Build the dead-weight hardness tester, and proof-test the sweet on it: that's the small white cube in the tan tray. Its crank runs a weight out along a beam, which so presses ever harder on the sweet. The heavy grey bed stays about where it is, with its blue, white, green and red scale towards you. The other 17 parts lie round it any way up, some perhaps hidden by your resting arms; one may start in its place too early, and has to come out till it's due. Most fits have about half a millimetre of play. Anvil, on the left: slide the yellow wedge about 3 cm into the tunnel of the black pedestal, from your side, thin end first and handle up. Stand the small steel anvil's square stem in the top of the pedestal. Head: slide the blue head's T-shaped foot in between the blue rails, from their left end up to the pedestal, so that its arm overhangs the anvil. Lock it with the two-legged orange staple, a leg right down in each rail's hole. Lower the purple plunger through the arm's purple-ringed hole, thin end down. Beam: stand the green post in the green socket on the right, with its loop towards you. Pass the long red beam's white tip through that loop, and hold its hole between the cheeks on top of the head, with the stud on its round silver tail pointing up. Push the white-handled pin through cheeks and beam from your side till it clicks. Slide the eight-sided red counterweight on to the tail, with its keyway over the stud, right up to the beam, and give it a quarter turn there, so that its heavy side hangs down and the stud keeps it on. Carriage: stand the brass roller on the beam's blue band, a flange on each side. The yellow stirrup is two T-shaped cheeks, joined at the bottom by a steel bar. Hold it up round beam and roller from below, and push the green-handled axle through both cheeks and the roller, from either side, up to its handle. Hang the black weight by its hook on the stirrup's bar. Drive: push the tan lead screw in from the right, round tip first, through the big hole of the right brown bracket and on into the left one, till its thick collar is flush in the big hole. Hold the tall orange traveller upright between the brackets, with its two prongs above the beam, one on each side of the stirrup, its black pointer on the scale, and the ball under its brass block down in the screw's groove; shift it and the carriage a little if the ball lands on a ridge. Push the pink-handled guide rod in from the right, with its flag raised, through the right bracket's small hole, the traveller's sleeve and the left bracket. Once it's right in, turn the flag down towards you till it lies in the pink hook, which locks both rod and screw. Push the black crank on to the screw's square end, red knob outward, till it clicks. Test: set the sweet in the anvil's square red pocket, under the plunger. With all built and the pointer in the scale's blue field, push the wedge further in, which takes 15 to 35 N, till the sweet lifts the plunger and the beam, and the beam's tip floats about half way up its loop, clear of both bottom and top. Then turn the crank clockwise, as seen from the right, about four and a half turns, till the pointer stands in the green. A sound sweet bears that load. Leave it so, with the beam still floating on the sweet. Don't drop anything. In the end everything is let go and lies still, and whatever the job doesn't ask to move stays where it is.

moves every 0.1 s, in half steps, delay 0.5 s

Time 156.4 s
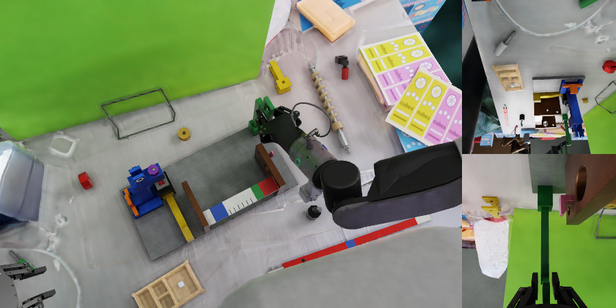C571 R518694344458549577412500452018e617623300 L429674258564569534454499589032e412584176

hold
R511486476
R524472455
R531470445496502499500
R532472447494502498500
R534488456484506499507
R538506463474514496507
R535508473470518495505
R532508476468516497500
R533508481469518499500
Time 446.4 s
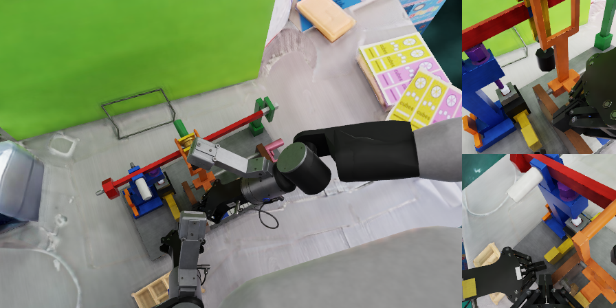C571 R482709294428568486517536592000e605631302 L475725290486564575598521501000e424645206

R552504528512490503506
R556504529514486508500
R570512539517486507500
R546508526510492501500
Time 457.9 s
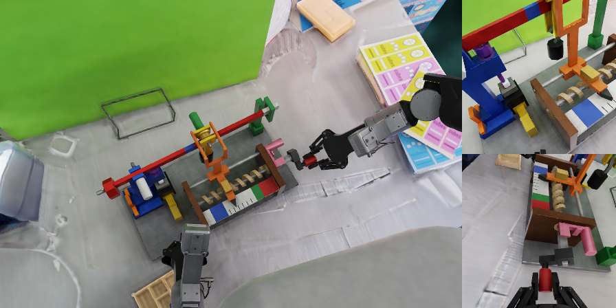C571 R544718324422557474454475585017e622623296 L477722285486565575598520501000e426645197

R480480540
R483494535
R485504535
R486512531
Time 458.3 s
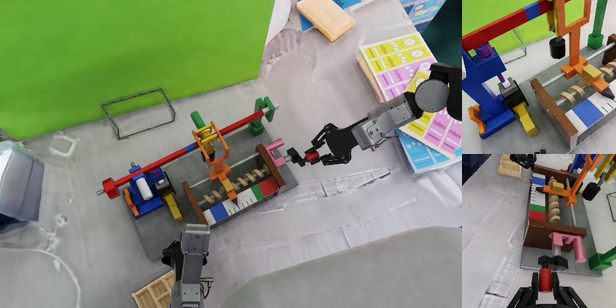C571 R543711326422556473453475585017e624620296 L477722285486565575598520501000e426645197

R490522526
R494530519
R499538510
R504542501
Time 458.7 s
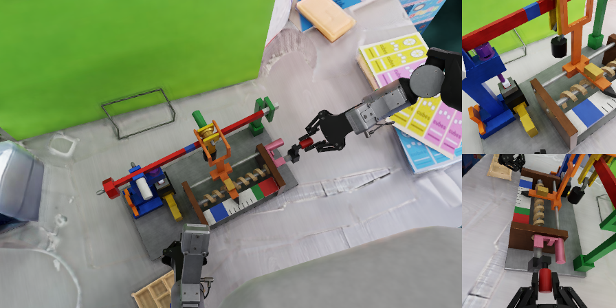C571 R539710332421556473453475585017e620621298 L477722285486565575598520501000e426645197

R509542490
R512540481
R514534473
R518530468
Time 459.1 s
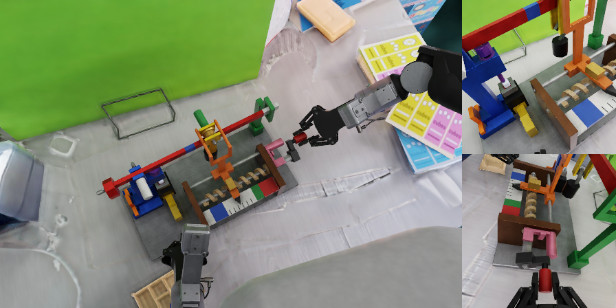C571 R537715336421555474454474585017e614625300 L477722285486565575598520501000e426645197

R519516464
R518508461
R517496465e535494479
R514486469e535488479
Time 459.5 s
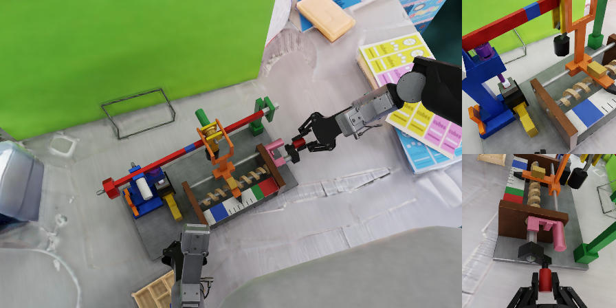C571 R538722334421556475455473585017e612628300 L477722285486565575598520501000e426645197

R509474476
R507466483
R504462493
R502462499
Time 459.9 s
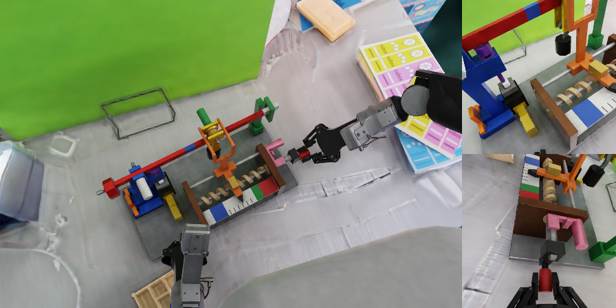C571 R541723328421556475454474585017e616628297 L477722285486565575598520501000e426645197

R499474502
R499488504
R499496504
R499496504
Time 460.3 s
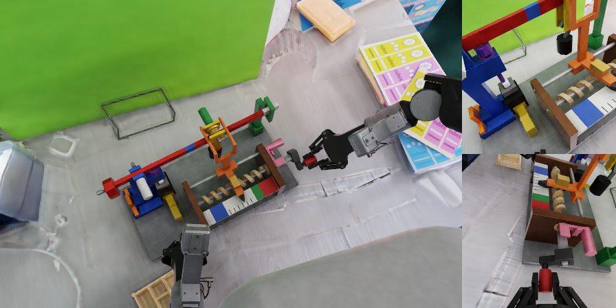C571 R543718324422556474454475585017e622624295 L477722285486565575598520501000e426645197

R499496504
R499496504
R499496504
R499496504
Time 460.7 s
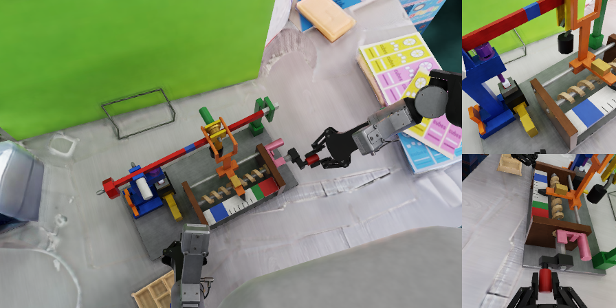C571 R544716323421556474454474585017e624622294 L477722285486565575598520501000e426645197

R499496504
R499498502
R499498502
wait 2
R492482512
R487464523
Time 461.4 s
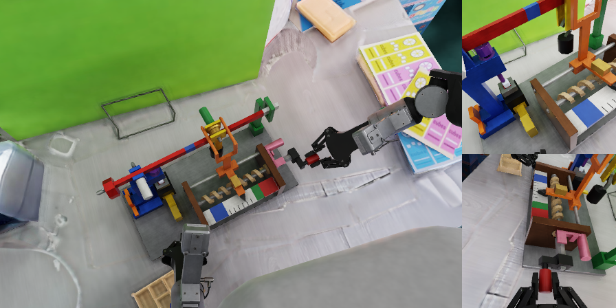C571 R544715323421556474454474585017e624622294 L477722285486565575598520501000e426645197

R482462532
R481470536
R487490530
R486496531
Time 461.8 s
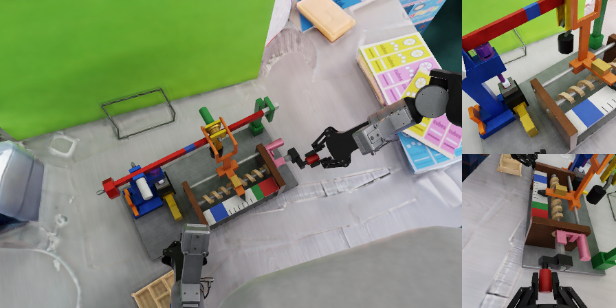C571 R543715324422556474453475585017e624622294 L477722285486565575598520501000e426645197

R486504531
R486512531
R490524526
R494532521
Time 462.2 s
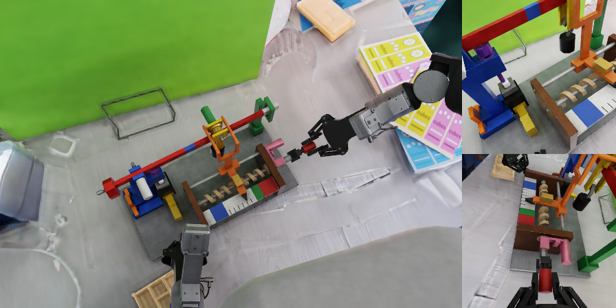C571 R540709329421556474454475585017e623621296 L477722285486565575598520501000e426645197

R499538510
R502542501
R507544490
R512544481
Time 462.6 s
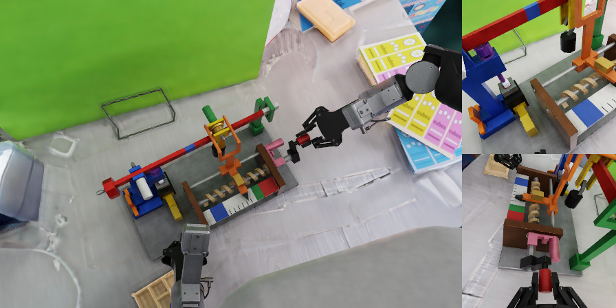C571 R538712334421556474453474584017e618624299 L477722285486565575598520501000e426645197

R517540472
R518536466
R520524460
R521514456
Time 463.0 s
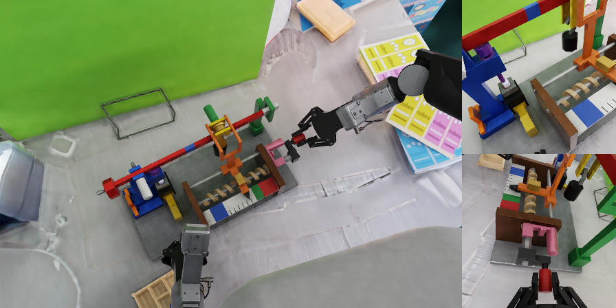C571 R537718336420555475454473585017e613628299 L477722285486565575598520501000e426645197

R521502458
R518492461
R511480470
R507472477
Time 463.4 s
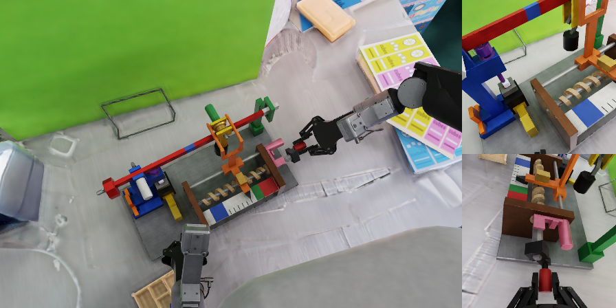C571 R539723332420555476455473585017e614630298 L477722285486565575598520501000e426645197

R501464488
R498458499
R493456510
R487456521
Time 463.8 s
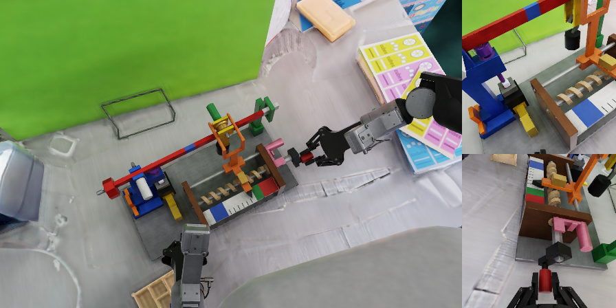C571 R543721326421556475454474585017e620626295 L477722285486565575598520501000e426645197

R483462530
R481470536
R490490528
R489498530
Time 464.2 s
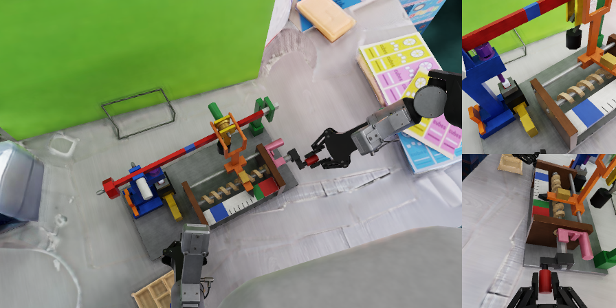C571 R544715323422557473453475585017e624622294 L477722285486565575598520501000e426645197

R489508530
R490516526
R493526523
R494534519
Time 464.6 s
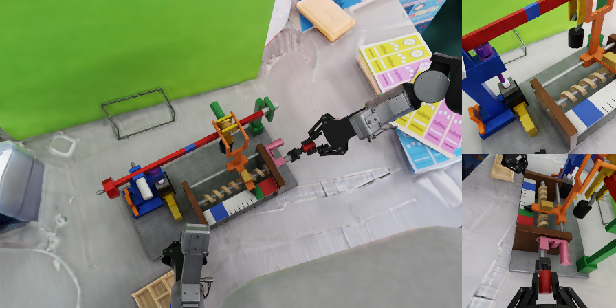C571 R540709329421555474454474585016e623621296 L477722285486565575598520501000e426645197

R499540510
R501540502
R504530499
R506524493
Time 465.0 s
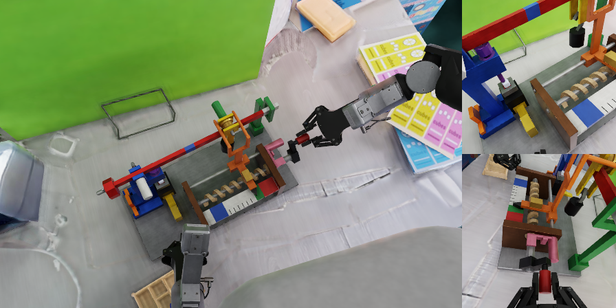C571 R538711334421555474453474585016e618624298 L477722285486565575598520501000e426645197

R509524492
R509526490
R509524490
R509520490
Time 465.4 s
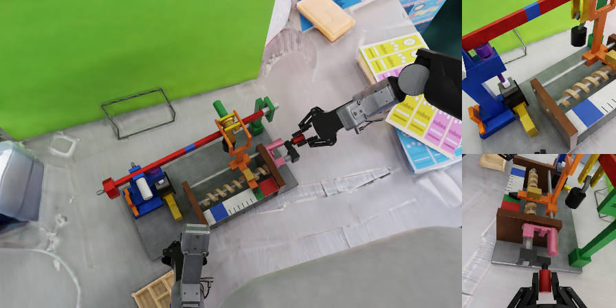C571 R537717335421555474454473585016e613628299 L477722285486565575598520501000e426645197

R508520488
R508520486
R509520484
R508516486
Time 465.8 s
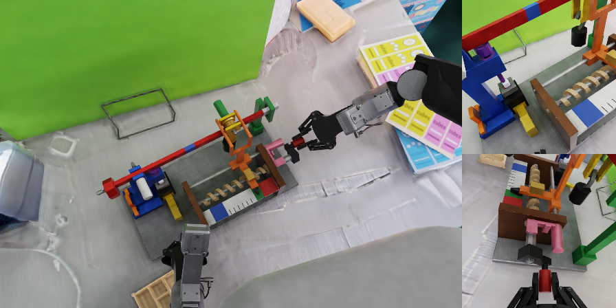C571 R538720335420555475454473585016e612629299 L477722285486565575598520501000e426645197

R508514488
R508514488
R508514488
R508512488
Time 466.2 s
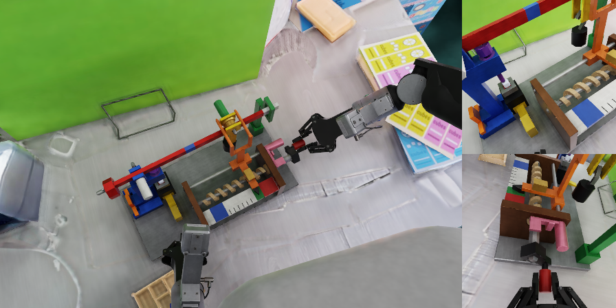C571 R538721334420555475455473585016e612630299 L477722285486565575598520501000e426645197

R507512490
R507512490
R507512490
R507512490
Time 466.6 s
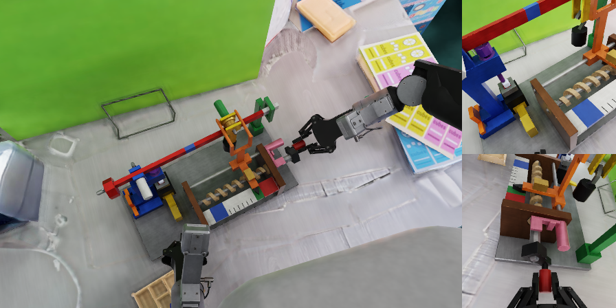C571 R538721334420555475455473585016e612630299 L477722285486565575598520501000e426645197

R507512490
R507510492
R506506495
R504504495
R503504497
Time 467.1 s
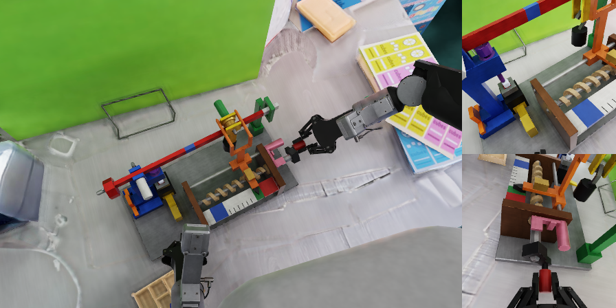C571 R538722334420555475455473585016e612630299 L477722285486565575598520501000e426645197

R502502499
hold
hold
hold
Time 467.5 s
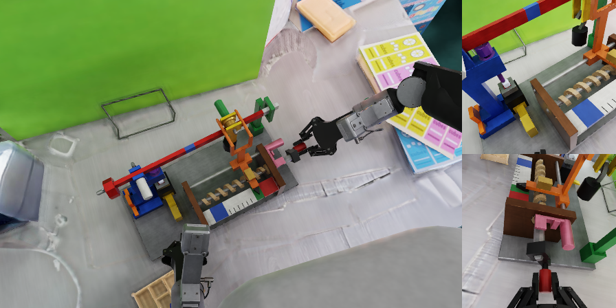C571 R538722333421555474454474585016e612630298 L477722285486565575598520501000e426645197

hold
R499498502500500500490
R499496504
R496496505499500502520
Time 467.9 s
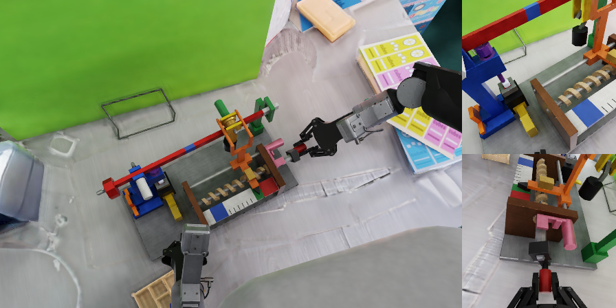C571 R539723332421556474454474585016e612630298 L477722285486565575598520501000e426645197

R496496505501500502520
R496496505501502502515
R495496503
R498494501
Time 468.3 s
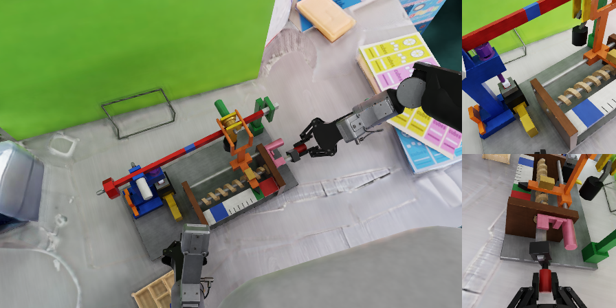C571 R539723332421556474454474585016e612630298 L477722285486565575598520501000e426645197

R497494503
R495494503
R495494503
R495494503
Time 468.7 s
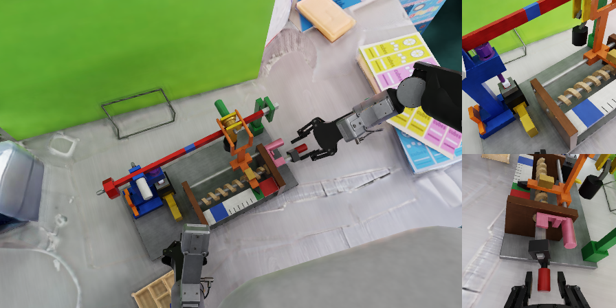C571 R539723332421556474454474585034e612631299 L477722285486565575598520501000e426645197

R497496503
R497496503
R497496503
R497496503
R495496503
R498496501
R498496501
R498498501
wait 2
R498498501
R498498501
hold
R513488504
R529478509
R535470515
R531468515
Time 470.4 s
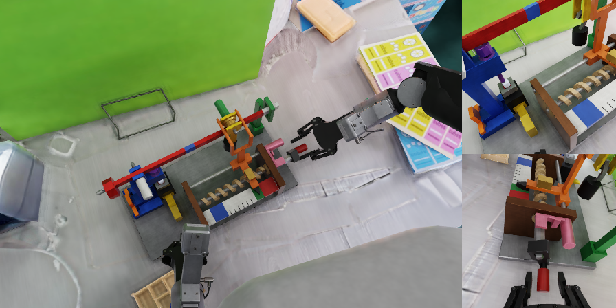C571 R539723333421555475455474585034e612630298 L477722285486565575598520501000e426645197

R518456510
R508448507
R503464505
R501486504
hold
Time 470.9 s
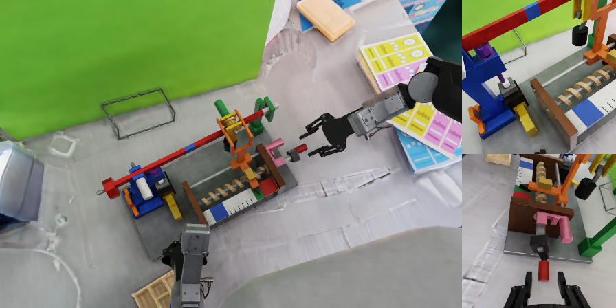C571 R544718334421555474454474585034e616627298 L477722285486565575598520501000e426645197

hold
hold
L490484491500500500536
L480470484500500500536
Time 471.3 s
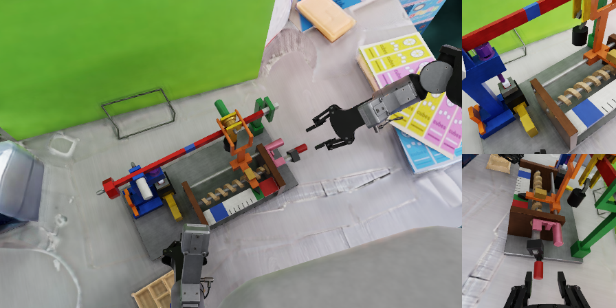C571 R545712335420555475455474585034e620623297 L477722285486565575598520501000e426644197

L473464479499500502527
L473464479499500502508
L485478487
L493494496
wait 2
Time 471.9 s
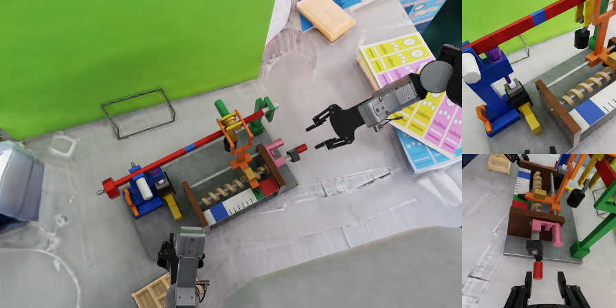C571 R545711335420555475455474585034e620623297 L474717283486564575598520500034e423642195

hold
hold
hold
hold
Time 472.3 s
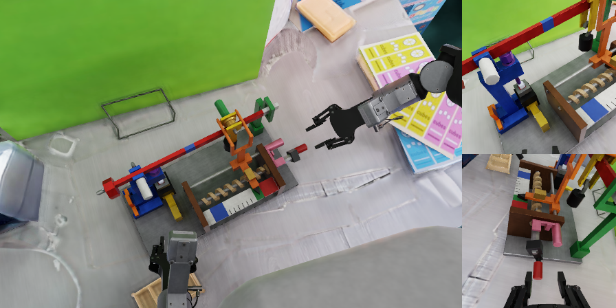C571 R545711335420555475455474585034e620623297 L472714281486565575598521500035e421638194

hold
hold
hold
hold
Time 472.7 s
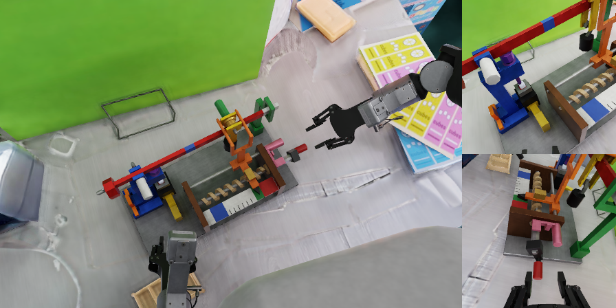C571 R545711335420555475455474585034e620623297 L472714281486565575598521500035e421638194

hold
hold
hold
hold
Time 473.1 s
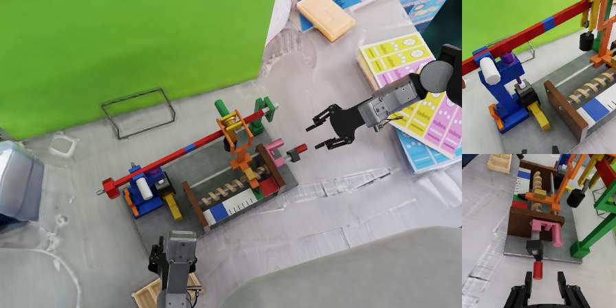C571 R545711335420555475455474585034e620623297 L472714281486565575598521500035e421638194

done
